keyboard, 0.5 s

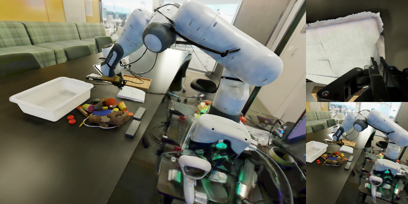R -183 499 966, 18 94 30, -96 10 25, 9. Camera 560, 8 52 85, 99 -15 0

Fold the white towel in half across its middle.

> a3 f11 w1 x9
